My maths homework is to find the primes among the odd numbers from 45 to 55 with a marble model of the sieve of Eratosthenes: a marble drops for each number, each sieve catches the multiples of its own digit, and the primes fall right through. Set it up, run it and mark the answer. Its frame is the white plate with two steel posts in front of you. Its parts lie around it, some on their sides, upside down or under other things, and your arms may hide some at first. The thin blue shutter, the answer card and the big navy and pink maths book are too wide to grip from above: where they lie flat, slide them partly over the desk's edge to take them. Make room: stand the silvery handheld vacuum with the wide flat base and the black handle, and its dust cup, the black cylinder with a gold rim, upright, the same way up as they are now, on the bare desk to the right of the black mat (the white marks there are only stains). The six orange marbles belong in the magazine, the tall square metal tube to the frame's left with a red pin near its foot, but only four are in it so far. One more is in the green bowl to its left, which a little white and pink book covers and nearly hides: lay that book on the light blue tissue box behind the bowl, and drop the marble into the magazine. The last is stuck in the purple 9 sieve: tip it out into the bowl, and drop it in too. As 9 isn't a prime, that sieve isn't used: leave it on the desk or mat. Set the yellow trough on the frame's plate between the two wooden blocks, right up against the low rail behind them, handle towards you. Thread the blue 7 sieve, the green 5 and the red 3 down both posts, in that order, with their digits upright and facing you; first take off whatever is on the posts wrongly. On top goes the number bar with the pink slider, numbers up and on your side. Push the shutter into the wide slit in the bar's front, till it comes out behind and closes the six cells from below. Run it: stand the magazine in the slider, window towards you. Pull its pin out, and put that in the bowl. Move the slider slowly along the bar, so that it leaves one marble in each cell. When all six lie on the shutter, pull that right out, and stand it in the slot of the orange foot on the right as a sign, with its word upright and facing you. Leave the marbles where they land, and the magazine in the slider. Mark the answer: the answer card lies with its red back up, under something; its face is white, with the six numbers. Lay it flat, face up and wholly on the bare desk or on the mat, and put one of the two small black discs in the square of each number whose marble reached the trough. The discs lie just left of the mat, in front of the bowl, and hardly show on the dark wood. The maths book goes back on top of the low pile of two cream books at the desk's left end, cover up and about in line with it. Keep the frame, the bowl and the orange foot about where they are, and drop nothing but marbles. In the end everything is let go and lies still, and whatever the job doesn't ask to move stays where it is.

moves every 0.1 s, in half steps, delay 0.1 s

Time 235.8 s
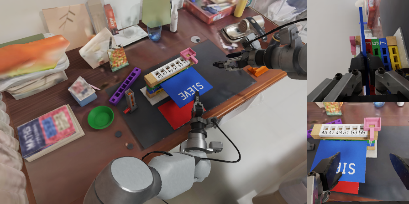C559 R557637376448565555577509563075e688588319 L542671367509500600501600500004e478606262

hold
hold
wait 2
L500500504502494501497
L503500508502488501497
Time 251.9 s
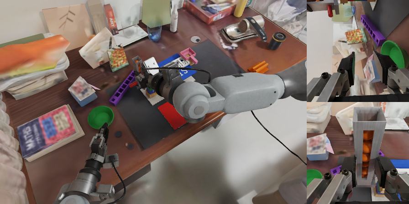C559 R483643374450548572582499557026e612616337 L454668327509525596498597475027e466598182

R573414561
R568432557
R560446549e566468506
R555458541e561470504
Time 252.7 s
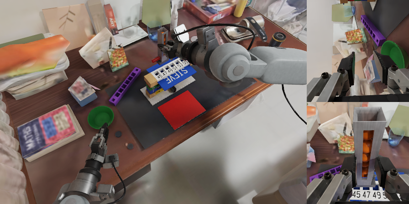C559 R506628391449548572582500558026e635607341 L454668327509525596498597475027e466598182

R540474535
R539480532e540484496
R546488537e552484494
R567488554
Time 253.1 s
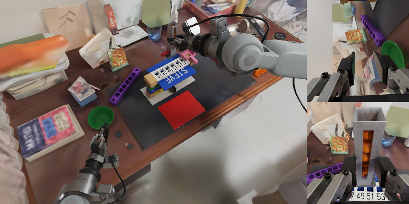C559 R515627398449548572582500558026e644607340 L454668327509525596498597475027e466598182

R543488534
R538498530
R543510534
R559518547e550500492
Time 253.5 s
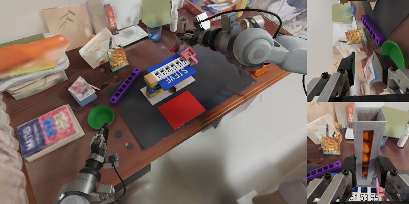C559 R524629405449547572582500558026e653607340 L454668327509525596498597475027e466598182

R539508532e533490491
R524506520
R517508517
R519516518
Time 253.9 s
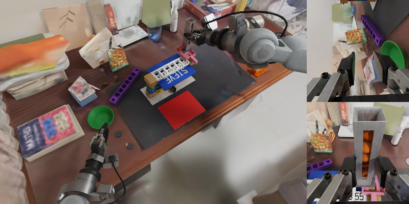C559 R531634410450548572582500557026e659608338 L454668327509525596498597475027e466598182

R516512515
R513504511
R511500511
R509498510
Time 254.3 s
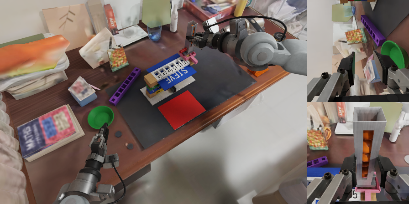C559 R533639412450548572582500557026e662610338 L454668327509525596498597475027e466598182

R509496510e508490497
R509496510e508490497
R509494510
R507490509
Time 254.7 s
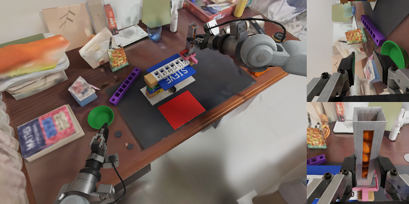C559 R535642413450548572582500557026e663609338 L454668327509525596498597475027e466598182

R504488506
R502484505
R502484505
R502484505
R502484505
R500484504
R500486504
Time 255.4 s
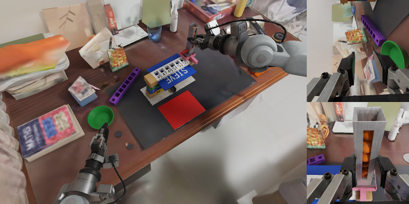C559 R535642413450548572582500557026e664610338 L454668327509525596498597475027e466598182

R499488502
R499488502
R501488503
R501490503
R501490503
R499490502
R499490502
R499490502
R499490502
R499490502
R499492502
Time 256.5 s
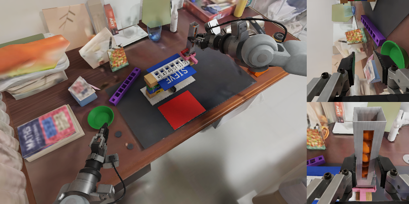C559 R535641414450547572582500557026e664609338 L454668327509525596498597475027e466598182

R499496502
hold
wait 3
R500508500501500503490
R499514502
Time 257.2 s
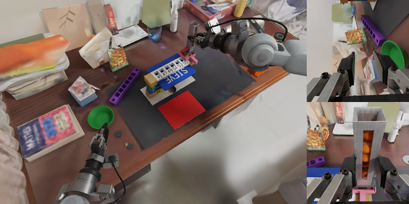C559 R535640414449546573582500557026e664609338 L454668327509525596498597475027e466598182

R501526498
R501526498
R501524496
R501524496
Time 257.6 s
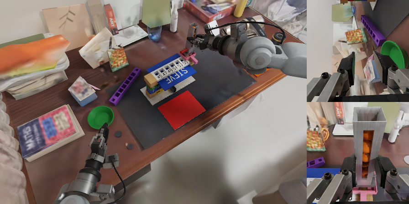C559 R535643414449545573582501557026e664611338 L454668327509525596498597475027e466598182

R503522499
R503524499
R503524499
R503524497
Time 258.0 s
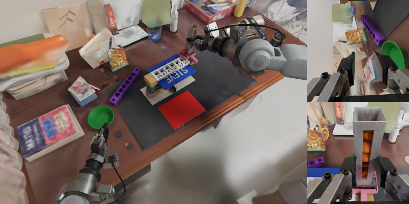C559 R535644414449544574582501557026e664611338 L454668327509525596498597475027e466598182

R503522497
R503522497
R503522497
R503522497
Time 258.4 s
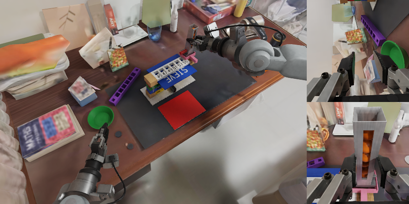C559 R535644414449544574582501557026e664612338 L454668327509525596498597475027e466598182

R503518497
R503516499
R503516499
hold
